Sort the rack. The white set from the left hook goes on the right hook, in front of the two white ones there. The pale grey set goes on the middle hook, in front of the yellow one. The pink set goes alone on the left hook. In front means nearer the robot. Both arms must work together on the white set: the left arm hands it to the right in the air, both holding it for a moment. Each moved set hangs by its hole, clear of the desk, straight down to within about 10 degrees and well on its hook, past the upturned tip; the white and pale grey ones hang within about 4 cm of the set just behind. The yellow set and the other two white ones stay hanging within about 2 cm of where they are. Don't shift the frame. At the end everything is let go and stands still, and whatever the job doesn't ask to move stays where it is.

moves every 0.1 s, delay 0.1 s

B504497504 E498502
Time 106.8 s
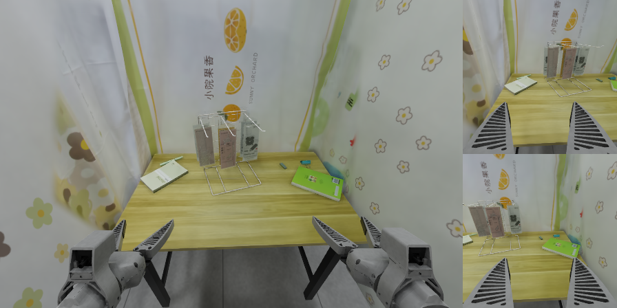C535 R575607330500534594600499500119e554560168 L448609329501536593600497500118e443556166 E500536

B508494507
B512492510
B515489511
B517488512
B518487512
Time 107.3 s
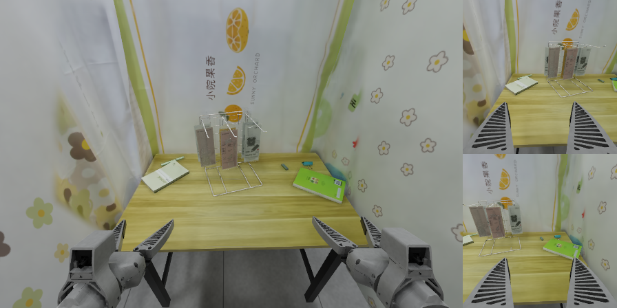C535 R575607332499534594600499501119e555560169 L448609330501536593600497501118e444556166 E500536

B518487512
B518487512
B518487512
B518487512
B518487512
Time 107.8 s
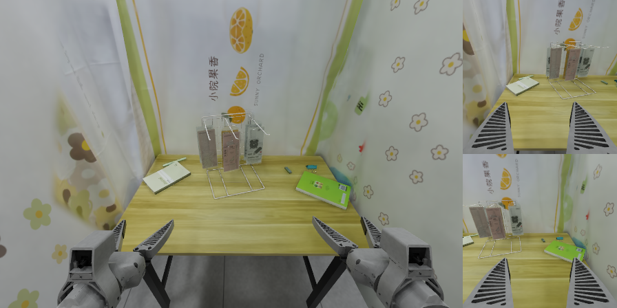C536 R571611327500534594600499500119e550564165 L444613327501536593600497500118e438560163 E500536

B518487512
B518487511
B518487512
B518487511
B518487512
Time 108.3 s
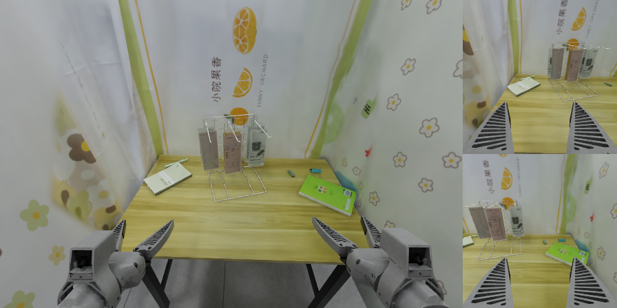C536 R573607334499534594600499501119e553560172 L445609332501536593600497501118e442556169 E500536

B518487512
B518487512
B518487512
B517487512
B517487512
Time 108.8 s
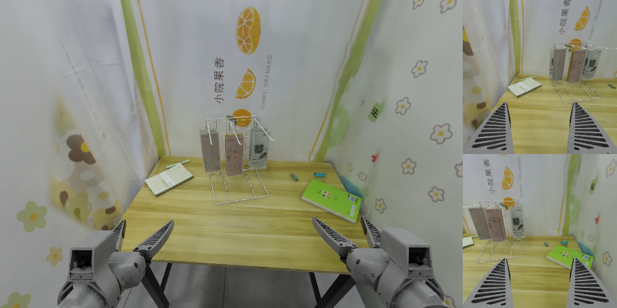C535 R572607329501534594600499499119e549560167 L445609330503536593600497498118e438556166 E500536

B517487512
B518487512
B518487512
B518487512
B518487512
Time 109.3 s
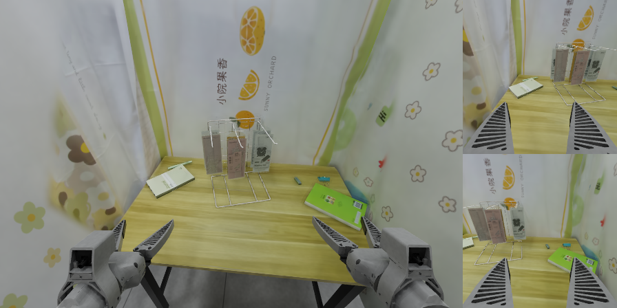C535 R572609331498534594600499502119e553562168 L445611328500536593600497501118e442558164 E500536

B518487512
B518487512
B518487512
B518486512
B518486512
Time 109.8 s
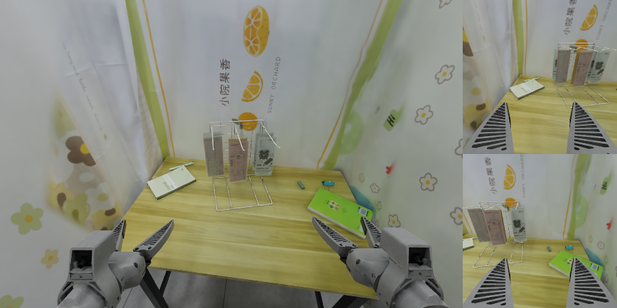C535 R573605329499534594600499501119e554558166 L446607326500536593600497501118e443554163 E500536

B517486512
B517487511
B517487511
B518487511
B518487512
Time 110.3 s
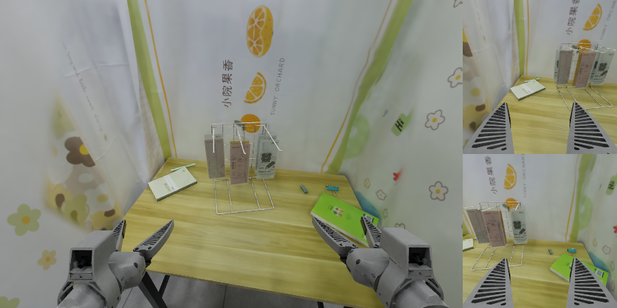C535 R572609329499534594600499501119e552562166 L445611326501536593600497501118e441558163 E500536

B518487512
B518487512
B518487512
B517487512
B517487512
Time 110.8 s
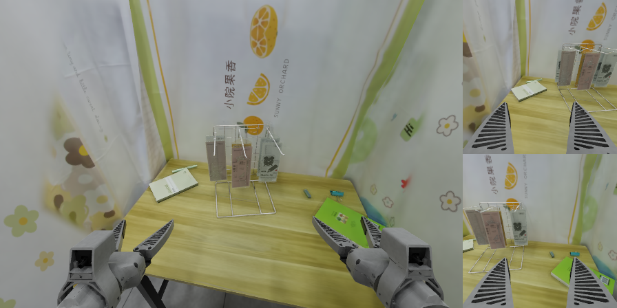C535 R574605331500534594600499501119e554558168 L447607329501536593600497500118e442554166 E500536

B517486512
B518486512
B518486512
B518487512
B518487512
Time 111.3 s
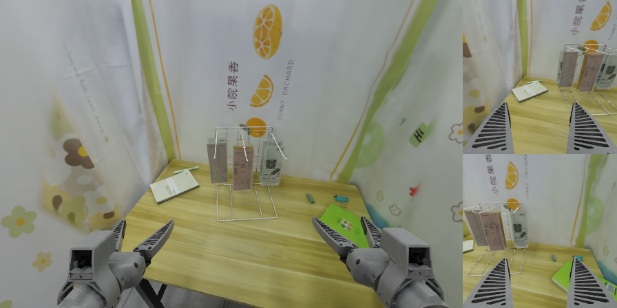C535 R572606329499534594600499501119e552559167 L445608328501536593600497500118e441556164 E500536

B518487512
B517487512
B517487512
B517487511
B517487511
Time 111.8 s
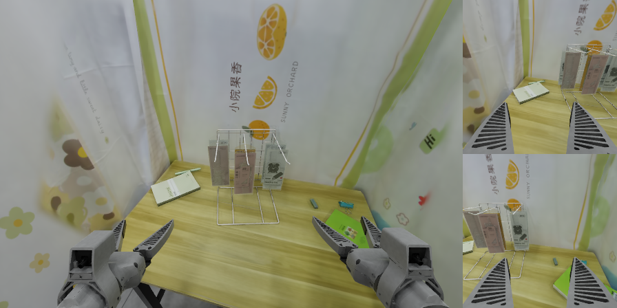C535 R571608331499534594600499501119e552561168 L444610328500536593600497501118e441557164 E500536

B518486512
B518486512
B514489509
B510492505
B505495502
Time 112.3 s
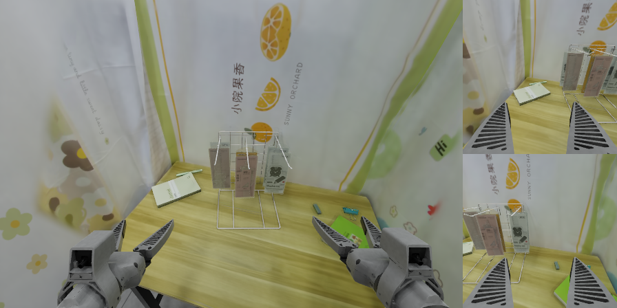C535 R573611330500534594600499501119e552564167 L446613329501536593600497500118e441560165 E500536

hold
hold
hold
R488503509502499500487 L509505511504501500488
R476506518504499500487 L519509522509501500488
R483504515504499500493 L514507518507501501494
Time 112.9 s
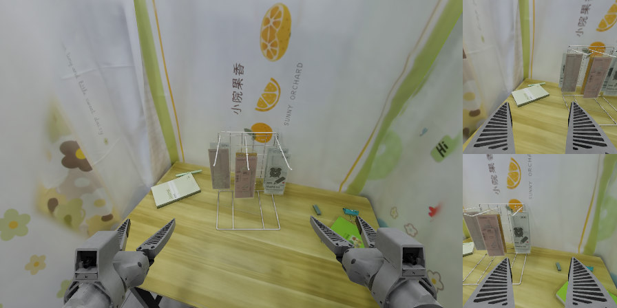C535 R567611331499532595600500501105e550565167 L448613331502531595600496499105e439563166 E500536

R483503516504499500500 L514505519507501501500
R477505519505499500500 L519508523509501501500
R471506523506499500500 L524511528511502501500
R483503515504499500500 L514505518508501501500
R483502516504499500500 L514504518508501500500
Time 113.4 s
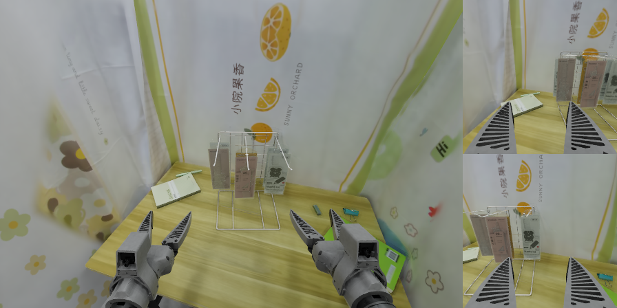C535 R556614339497526597600500503105e550573173 L456617341504518598600498497105e440578175 E500536

R477505520505499500500 L519507523509501500500
R471506524506499500500 L523510528511501501500
R472505524506499500500 L518506524510501501500
R472505524506499500500 L514504520507501500500
R472505524506499500500 L512504517506501500500
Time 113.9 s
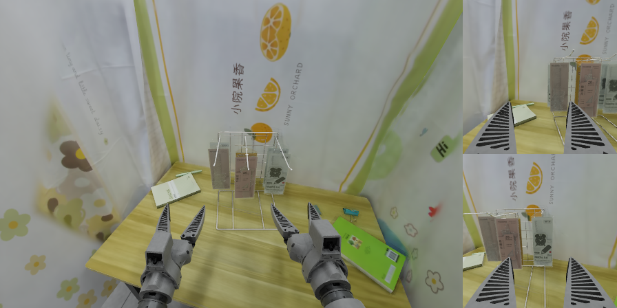C535 R543617348495518598600500505105e548582180 L465621351506504600600498494105e441589186 E500536

R483502516504499500500 L508502510504500501500
R483502516504499501500 L503500505
R477504520505499501500 L501499502
R471506524506499500500
R483502516504500500500
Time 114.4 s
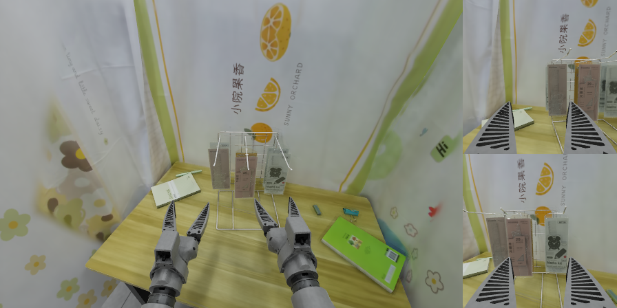C535 R531621357492510599600501508105e546589189 L467622353506500600600499494105e442593190 E500536

R483501517504500500500
R478503522505499500500
R472504527506499500500
R476501529505499500500
R481500528504499501500
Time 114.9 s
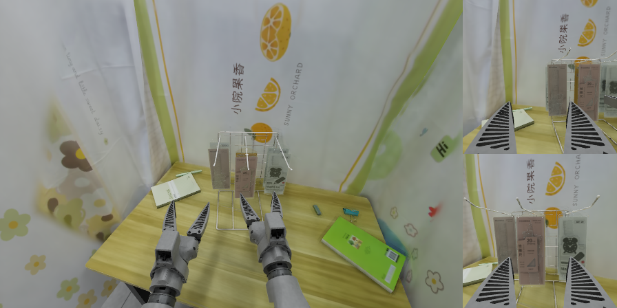C535 R520624366491504599600501509105e543596200 L467622353506500600600499494105e442593190 E500536

R486498525
R488498521e502511522
R491498516502500500500e505510518
R495501514
R496499512
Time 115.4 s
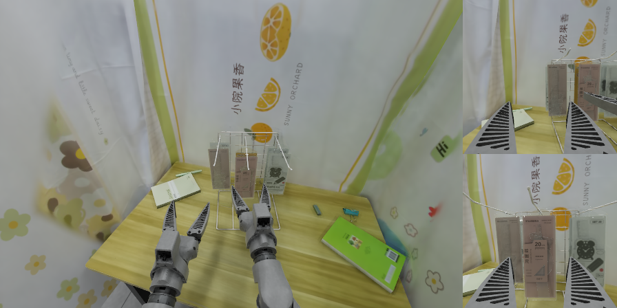C535 R515624375490501599600500510105e542601209 L467622353506500600600499494105e442593190 E500536

R497497511
R497499509
R498500508
R498500508e506505508
R498500508e506505508
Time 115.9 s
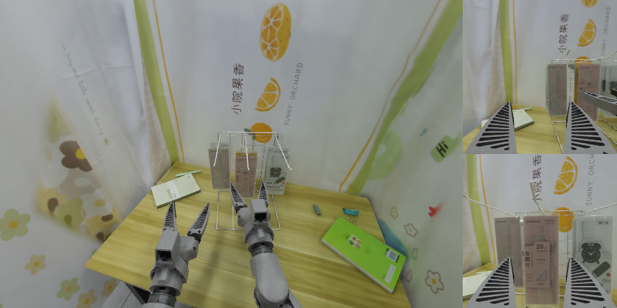C535 R514623379490500600600501510105e541602213 L467622353506500600600499494105e442593190 E500536

R498501508
R499501505
R500501503
hold
hold
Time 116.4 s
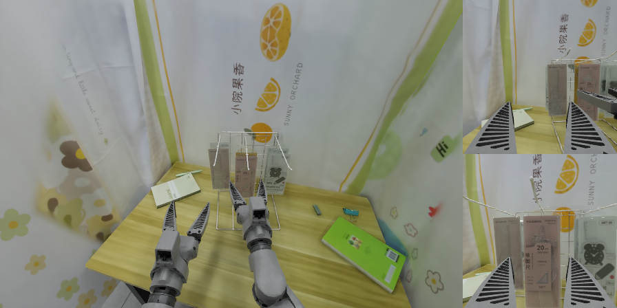C535 R513623380490500600599501510105e543603215 L467622353506500600600499494105e442593190 E500536

hold
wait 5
R500500509500499500500
R500499516500498499500
R501498518
R501499513
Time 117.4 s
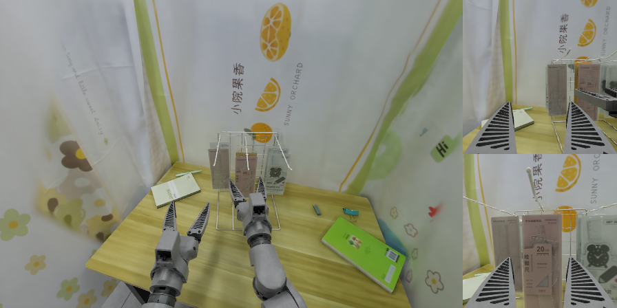C535 R513623385489500599599500511105e543604218 L467622353506500600600499494105e442593190 E500536

R501500510
R501500509
R501499509
R501499508e505503508
R501500507e505503508
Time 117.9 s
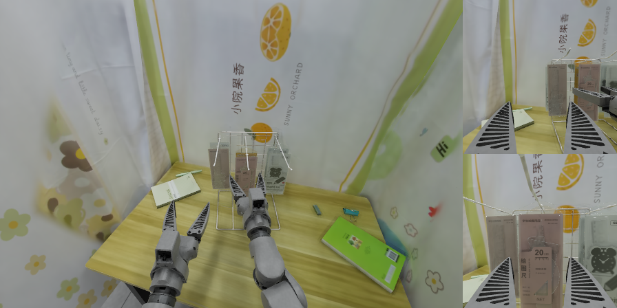C535 R513623389489500599599500511105e543605223 L467622353506500600600499494105e442593190 E500536

R500500507501499499500
R500500507
R500498505
R501497502
R501498501
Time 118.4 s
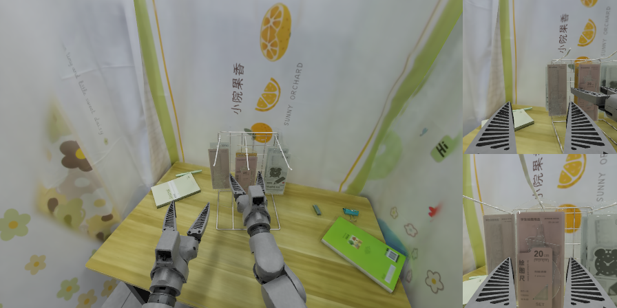C535 R513624392488500599599500512105e544606225 L467622353506500600600499494105e442593190 E500536

hold
R501498500
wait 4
R501500500500500500495
R500500500500500500495
R500500500500500500494
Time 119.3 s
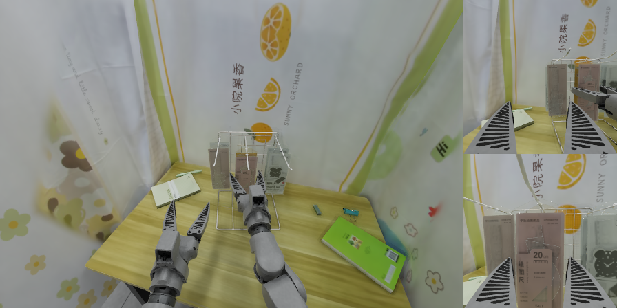C535 R513623392488500599599499512100e544606225 L467622353506500600600499494105e442593190 E500536

R500500500500500500494
R500500500500500500494
R500500500500500500494
R500500500500500500495
R500500500500500500495
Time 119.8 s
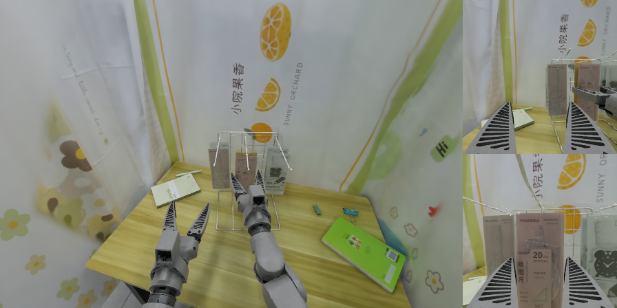C535 R513623392488500599599499512096e544606225 L467622353506500600600499494105e442593190 E500536

R500501500500500500507
hold
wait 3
R500499500
R499498500
R499499498
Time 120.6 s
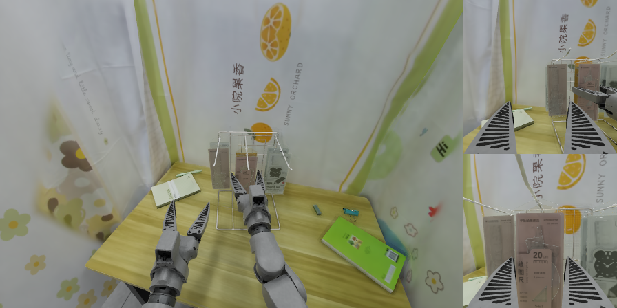C535 R513623392488499599599500512096e544606225 L467622353506500600600499494105e442593190 E500536

R499501495
R499501492
R499500490
R498500487
R498500485
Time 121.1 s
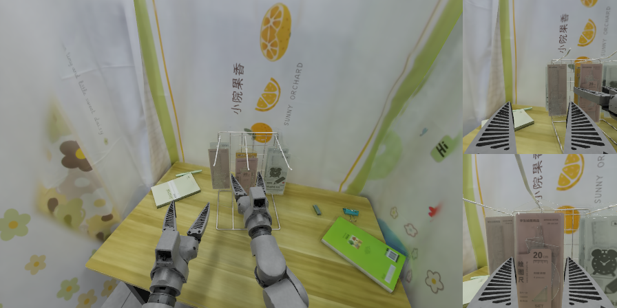C535 R513623388488500599599500512096e545605222 L467622353506500600600499494105e442593190 E500536

R499500484
R500499484
R499499484
R499499484
R499499490
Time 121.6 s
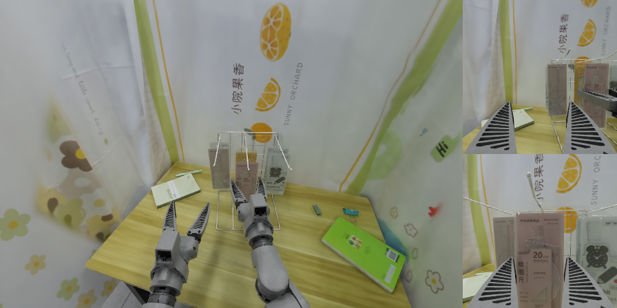C535 R513623381488500599599500512096e545604216 L467622353506500600600499494105e442593190 E500536

R499499491
R499499491
R499499491
R499499493
R499499494
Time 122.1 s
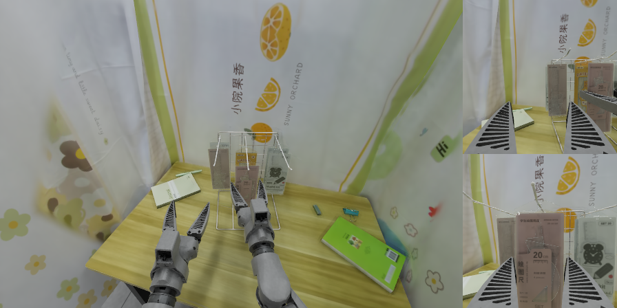C535 R513623377488500599599500512096e546603212 L467622353506500600600499494105e442593190 E500536

R499499493
R499499493
R499499493
R499500495
R499500497
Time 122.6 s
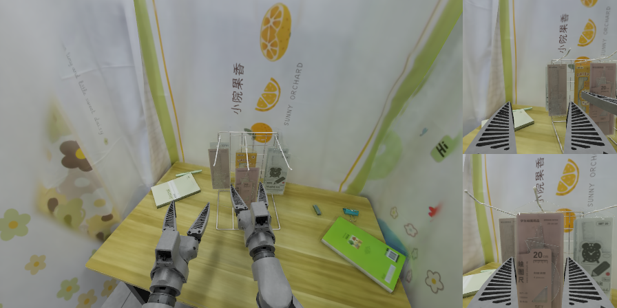C535 R513623375488500599599500512096e546602210 L467622353506500600600499494105e442593190 E500536

hold
hold
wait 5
R499499500
R499499493
R500500487
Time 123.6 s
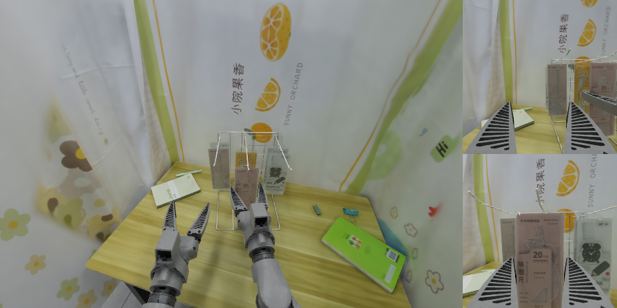C535 R513623374488499599599499512096e547602209 L467622353506500600600499494105e442593190 E500536

R500499486
R500496488
R500494488
R500494488
R500495489
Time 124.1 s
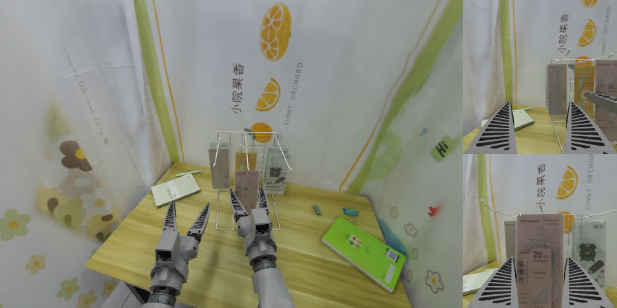C535 R512620367488499599599500512096e548600203 L467622353506500600600499494105e442593190 E500536

R500497489
R500496489
R500496488
R500498485
R500500481
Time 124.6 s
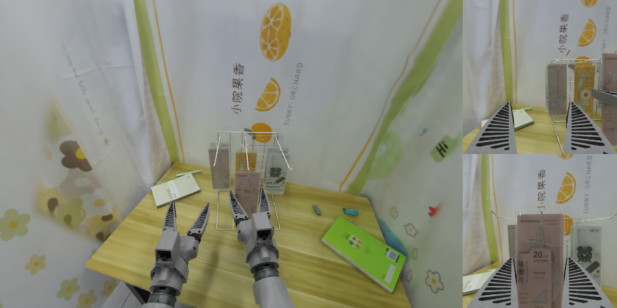C535 R512618361488499599599499512096e549597198 L467622353506500600600499494105e442593190 E500536

R513500485
R527500491
R535501495 L508501507
R535500495 L517501514
R532500495 L518502516
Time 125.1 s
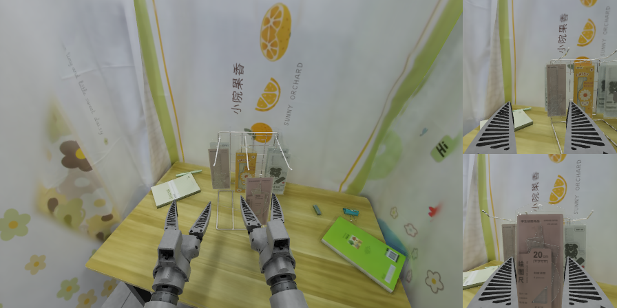C535 R525619357488500599599499512096e555595193 L471622355506500600600499494105e444595193 E500536

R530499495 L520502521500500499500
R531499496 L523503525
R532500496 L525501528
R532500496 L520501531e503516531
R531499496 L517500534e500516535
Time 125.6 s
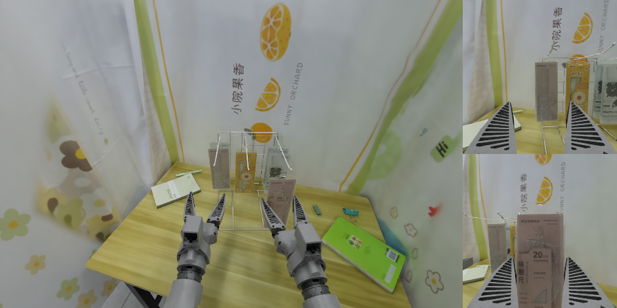C535 R541619355488500599599499512096e563593190 L482623367506500600600498494105e449601203 E500536

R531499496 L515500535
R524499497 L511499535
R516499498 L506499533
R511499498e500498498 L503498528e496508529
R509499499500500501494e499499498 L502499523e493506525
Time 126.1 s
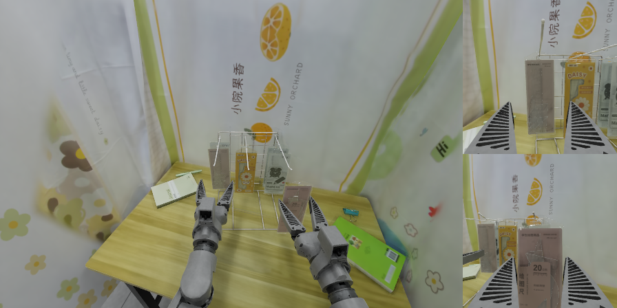C535 R552618354488500599599499512093e568592188 L486623383506500600600499494105e450607217 E500536

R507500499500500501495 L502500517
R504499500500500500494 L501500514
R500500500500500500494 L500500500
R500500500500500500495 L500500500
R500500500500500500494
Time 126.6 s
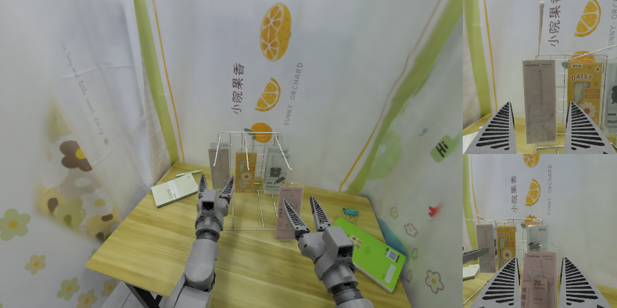C535 R554618353488499599599499512082e568591188 L487623387506500600600499494105e449608224 E500536

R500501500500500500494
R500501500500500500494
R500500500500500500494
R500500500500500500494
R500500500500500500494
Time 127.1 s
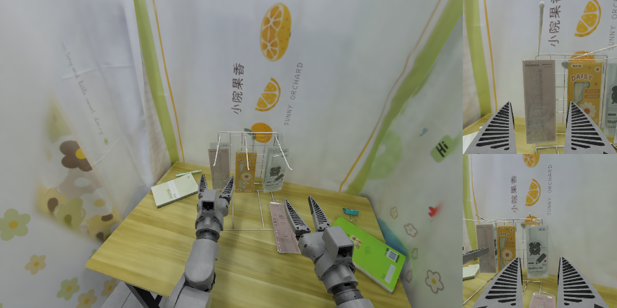C535 R554618353488499599599499512070e568591188 L487623387506500600600499494105e449608223 E500536

R500500500500500500494
R500500500500500500494
R500500500500500500494
R500500500500500500494
R500500500500500500494
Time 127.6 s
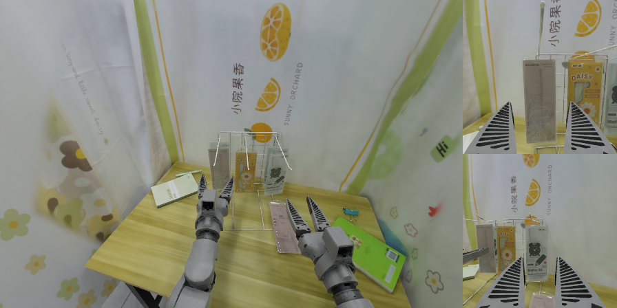C535 R554618353488499599599499512059e568591188 L487623387506500600600499494105e449608224 E500536

R500500500500500500494
R500500500500500500494
R500500500500500500494
R500500500500500500494
R500500500500500500494
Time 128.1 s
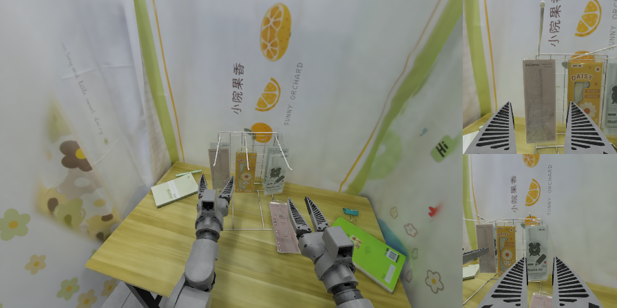C535 R554618353488499599599499512048e568591188 L487623387506500600600499494105e449608224 E500536

R500500500500500500494
R500500500500500500494
R500500500500500500494
R500500500500500500494
R500500500500500500494
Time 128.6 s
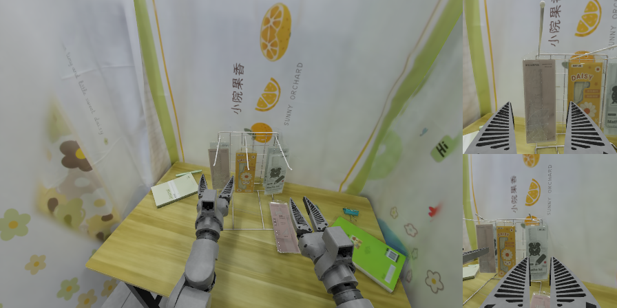C535 R554618353488500599599499512036e568591188 L487623387506500600600499494105e449608224 E500536

R500500500500500500494
R500500500500500500494
R500500500500500500494
R500500501500500500494
R500500501500500500494
